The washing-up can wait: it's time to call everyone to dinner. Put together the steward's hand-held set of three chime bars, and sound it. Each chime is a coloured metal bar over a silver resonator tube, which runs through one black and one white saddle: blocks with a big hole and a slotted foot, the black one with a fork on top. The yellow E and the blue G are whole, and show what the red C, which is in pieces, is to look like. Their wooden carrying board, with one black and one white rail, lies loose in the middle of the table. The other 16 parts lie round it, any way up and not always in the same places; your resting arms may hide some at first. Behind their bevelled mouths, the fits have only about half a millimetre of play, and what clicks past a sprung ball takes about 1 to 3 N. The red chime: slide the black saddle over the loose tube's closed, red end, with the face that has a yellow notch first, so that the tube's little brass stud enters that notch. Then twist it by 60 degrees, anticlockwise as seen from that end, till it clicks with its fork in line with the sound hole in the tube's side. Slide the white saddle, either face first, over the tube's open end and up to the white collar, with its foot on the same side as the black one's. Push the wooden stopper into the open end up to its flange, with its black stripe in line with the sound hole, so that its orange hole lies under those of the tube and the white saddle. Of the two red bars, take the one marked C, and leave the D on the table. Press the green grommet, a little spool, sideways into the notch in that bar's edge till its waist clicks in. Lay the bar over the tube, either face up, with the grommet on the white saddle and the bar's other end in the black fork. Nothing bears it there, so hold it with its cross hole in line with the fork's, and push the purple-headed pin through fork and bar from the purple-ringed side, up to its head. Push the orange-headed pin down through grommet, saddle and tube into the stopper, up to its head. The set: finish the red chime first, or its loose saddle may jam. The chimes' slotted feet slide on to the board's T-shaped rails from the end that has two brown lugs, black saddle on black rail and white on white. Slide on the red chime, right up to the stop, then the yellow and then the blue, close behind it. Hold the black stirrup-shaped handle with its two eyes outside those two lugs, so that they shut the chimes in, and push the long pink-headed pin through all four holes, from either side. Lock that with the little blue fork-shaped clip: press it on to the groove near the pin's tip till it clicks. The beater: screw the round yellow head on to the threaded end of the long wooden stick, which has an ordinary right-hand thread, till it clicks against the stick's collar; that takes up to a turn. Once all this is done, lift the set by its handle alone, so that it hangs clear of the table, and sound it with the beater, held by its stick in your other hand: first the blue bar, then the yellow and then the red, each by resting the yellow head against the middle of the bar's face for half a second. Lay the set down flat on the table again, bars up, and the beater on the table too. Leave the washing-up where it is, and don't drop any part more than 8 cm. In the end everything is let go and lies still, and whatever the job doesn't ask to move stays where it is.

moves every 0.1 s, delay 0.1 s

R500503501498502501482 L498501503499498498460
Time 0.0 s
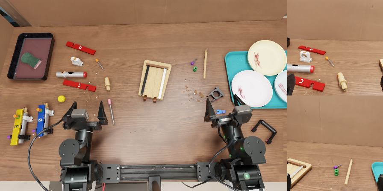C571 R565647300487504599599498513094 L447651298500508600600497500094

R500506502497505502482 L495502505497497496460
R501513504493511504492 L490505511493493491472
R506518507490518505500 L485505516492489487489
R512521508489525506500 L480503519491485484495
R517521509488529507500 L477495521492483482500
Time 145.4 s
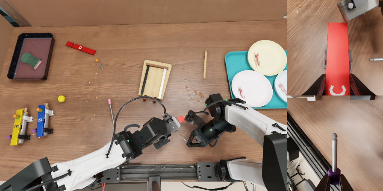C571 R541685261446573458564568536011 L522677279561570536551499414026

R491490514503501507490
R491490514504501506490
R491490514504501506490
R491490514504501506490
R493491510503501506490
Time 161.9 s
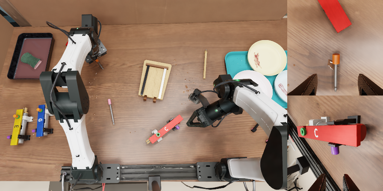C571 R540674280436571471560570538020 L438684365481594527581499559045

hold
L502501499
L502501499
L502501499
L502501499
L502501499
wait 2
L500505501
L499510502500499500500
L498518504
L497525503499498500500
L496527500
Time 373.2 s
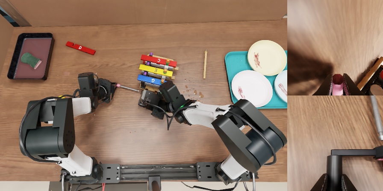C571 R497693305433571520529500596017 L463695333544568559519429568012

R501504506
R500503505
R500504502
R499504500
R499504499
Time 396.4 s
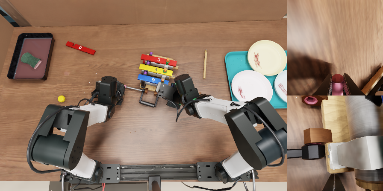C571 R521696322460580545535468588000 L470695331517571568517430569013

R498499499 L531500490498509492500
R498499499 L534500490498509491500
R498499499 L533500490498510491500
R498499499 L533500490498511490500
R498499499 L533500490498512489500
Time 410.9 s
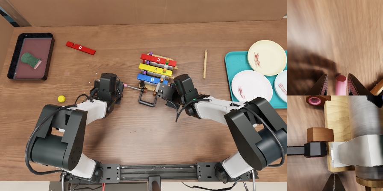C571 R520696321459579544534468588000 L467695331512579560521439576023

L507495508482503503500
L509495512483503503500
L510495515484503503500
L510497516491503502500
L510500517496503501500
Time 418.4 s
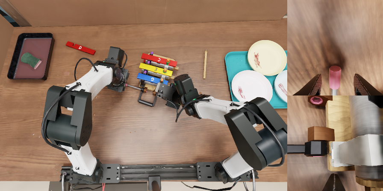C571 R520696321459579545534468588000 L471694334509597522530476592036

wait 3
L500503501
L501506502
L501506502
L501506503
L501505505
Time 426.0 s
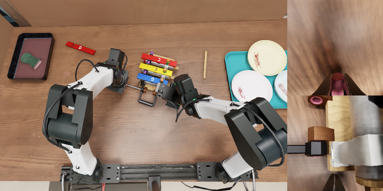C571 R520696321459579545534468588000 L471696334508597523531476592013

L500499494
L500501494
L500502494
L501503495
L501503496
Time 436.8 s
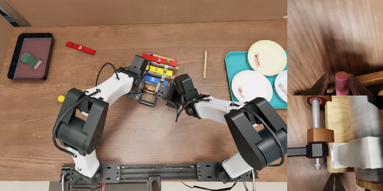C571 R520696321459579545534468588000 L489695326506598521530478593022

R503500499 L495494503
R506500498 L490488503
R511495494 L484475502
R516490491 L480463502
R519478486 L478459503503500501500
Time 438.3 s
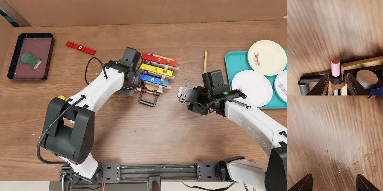C571 R547684307474593525526482595048 L484683326509597522530477593020

R542484498497492486500 L496502499
R543485498498492486500 L498502499
R545487496497491485500 L500502500
R545488494495491484500 L500502500
R546488494495491484500 L500502499
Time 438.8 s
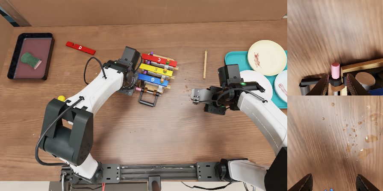C571 R563680302487598513517490598048 L483682326507597522530477592020

R546491494494492484500 L500502499
R543494493494492485500 L501502499
R533496496495493488500 L501502499
R527500497496494490500 L500502499
R523504498497495491500 L500502499
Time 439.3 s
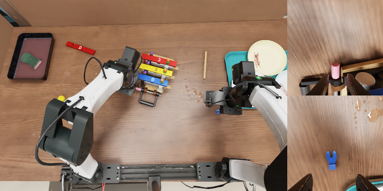C571 R577678299502600504509496600048 L483682326507597522530477593020

R522506497496497492500
R519506496496497493500
R517506496497498494500
R513506497498498495500
R510509497498498496500
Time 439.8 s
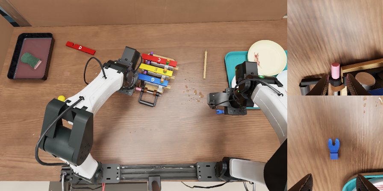C571 R583680298508600501506499600048 L483682326507597522530477593020

R508511496498499497500
R507513493497499498500
R506512491496500498500
R505510491496500498500
R505507492497500498500
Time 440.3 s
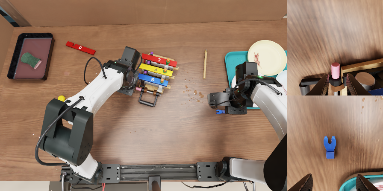C571 R584682299509600502504498600048 L483682326507597522530477593020

R504506492497500498500
R504506492497500499500
R504506492497500499500
R504505494
R502503496
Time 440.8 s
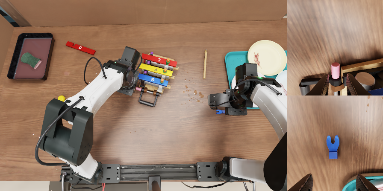C571 R585683298510600500505500600048 L483682326507597522530477593020

R501501499
hold
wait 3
R501505500500500500494
R501510500500500499494
R501518499
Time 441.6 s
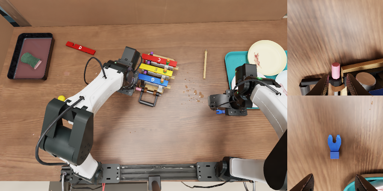C571 R586684298511599500504500600044 L483682326507597522530477593020

R502521498500499499500
R501520498
R501517497
R501514497
R501511497
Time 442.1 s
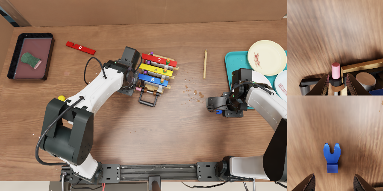C571 R586692298512599501504499600043 L483682326507597522530477593020

R501509498
R501508499
R501509498
R501509498
R501507498
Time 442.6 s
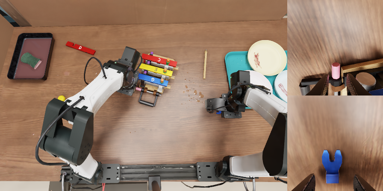C571 R587696298512599501503499600043 L483682326507597522530477593020

R500504498
hold
hold
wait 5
R500501499500500500460
R500501499499500500460
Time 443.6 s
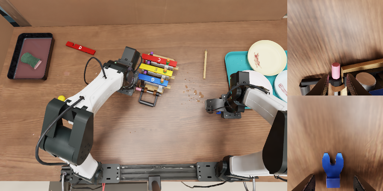C571 R587697298512599500503500600030 L483682326507597522530477593020

R500499500500500500483
R499499500500500500489
R499499500500500500489
R499499500500500500489
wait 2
R499493500
R498487501
R493479501501499500490
R489472506503498500490
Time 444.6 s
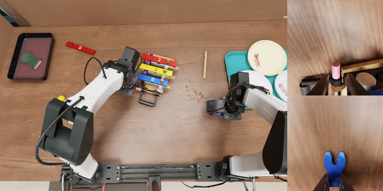C571 R587697295512599496503503600013 L483682326507597522530477593020

R477474511506495500490
R466481511506492499490
R458488506505491500490
R456492502504492500490
R458495498503494500490
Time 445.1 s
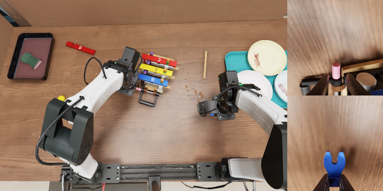C571 R576692296512599499491502600013 L483683326507597522530477593020

R471496497
R476500496501499500490
R478502496501498500490
R477504495501497500490
R480505495
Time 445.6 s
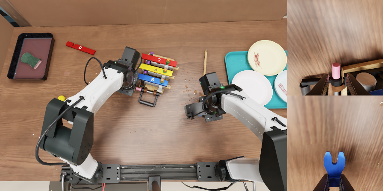C571 R564692295512599502482500598013 L483683326507597522530477593020

R484505496500499499490
R488507498
R491508499
R493509498
R494509497500500500490
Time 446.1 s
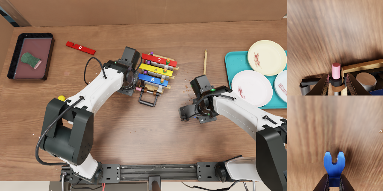C571 R559694294513599502480500598013 L483683326507597522530477593020

R494508497
R496507497
R496507498
R497505498
R497503498
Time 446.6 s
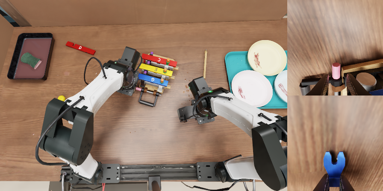C571 R558696294513599502479500598013 L483683326507597522530477593020

R497502498
R497502498
R497502498
R497501498
R498501499
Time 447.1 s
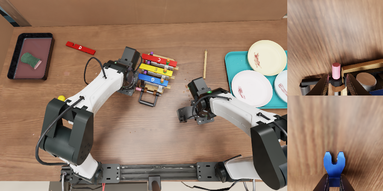C571 R558697294513599502479500598013 L483683326507597522530477593020

hold
hold
hold
R500499500500500500531
R500498499500500500531
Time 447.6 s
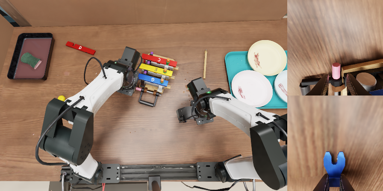C571 R557697294513599502480500598017 L483683326507597522530477593020

R500498499500500500521
R500498499
R500492499
R499487499
R498474500
R495462505
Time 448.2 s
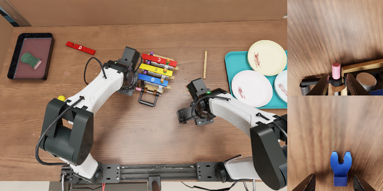C571 R558696291514599499480504598042 L483683326507597522530477593020

R493466513505500502500
R492469516506504503506
R494470511503508502506
R495474510503515502500
R496479514504520502500
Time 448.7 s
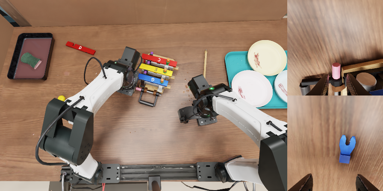C571 R558687290516599496484507598048 L483683326507597522530477593020

R498485512502525502500
R499489510501528501500
R499493509500529502500
R499494508499530502500
R499493508499531502500
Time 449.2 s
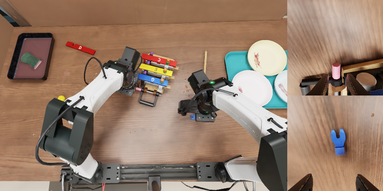C571 R558685291516598491512507599048 L483683326507597522530477593020

R498493509499531502500
R498494509499531502500
R498494509499531502500
R499494508498532502500
R499494508499532503500
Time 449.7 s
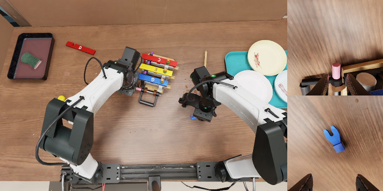C571 R559685291514597482546510588048 L483683326507597522530477593020

R498494509499531503500
R498494508498531502500
R498494509498531502500
R498494509498531502500
R498494509499531502500
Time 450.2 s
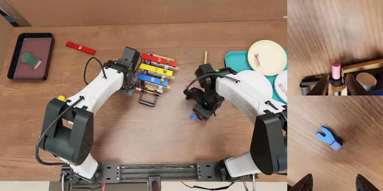C571 R559685291507596474575513565048 L483683326507597522530477593020

R498494509499531502500
R498494508498531502500
R498494508498531502500
R498494509498531502500
R499493509498531502500
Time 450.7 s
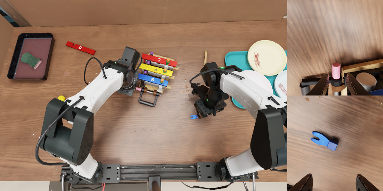C571 R560685291498595470593513535048 L483683326507597522530477593020

R499494509498531502500
R499494509498531502500
R499494509497531502500
R499494509497531502500
R499494509497531501500
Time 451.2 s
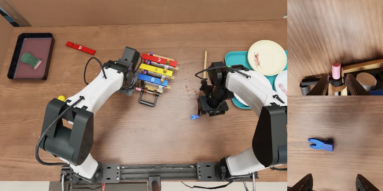C571 R560685292488594468599513499048 L483683326507597522530477593020

R499494509498531501500
R500495508498531501500
R500495508498531502500
R500496507497531502500
R500496505497531502500
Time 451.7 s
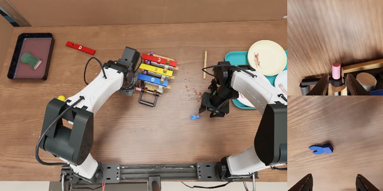C571 R561685293478593470593510464048 L483683326507597522530477593020

R500496504497531502500
R501495504498531501500
R501494505498531501500
R501492505499531501500
R501492506499531501500
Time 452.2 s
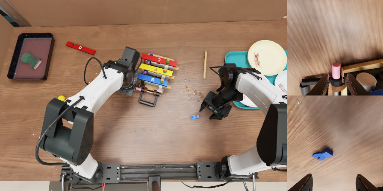C571 R561686293470592474574505433048 L483683326507597522530477593020

R501493505498532501500
R502493506498532502500
R502493505498532502500
R502492505499530501500
R501492505499529501500
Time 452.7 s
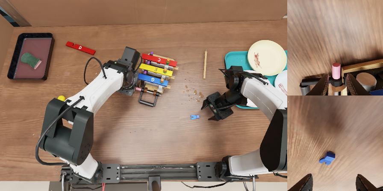C571 R562686293464591482545501411048 L483683326507597522530477593020

R502492505499524501500
R502493505499520502500
R502493505500513502500
R501493505502508502500
R501493505503505502500
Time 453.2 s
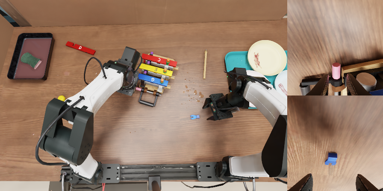C571 R562686293461591487524497403048 L483683326507597522530477593020

R501493505503504502500
R502493505503503502500
R501494504503502501500
R500496503
R500498502
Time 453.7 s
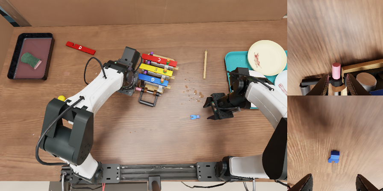C571 R563684294460591491520499402048 L483683326507597522530477593020

hold
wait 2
R497504499500502499494
R493508498500504498494
R488515494499506497500
R486519491498507496500
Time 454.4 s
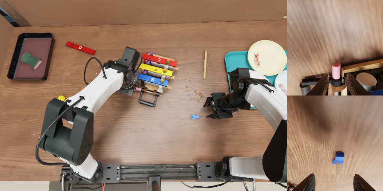C571 R562686295460591495517502401043 L483683326507597522530477593020

R487519490497508496500
R490517491496506496500
R493515493497504497500
R495513495497502497500
R496513493497501497500
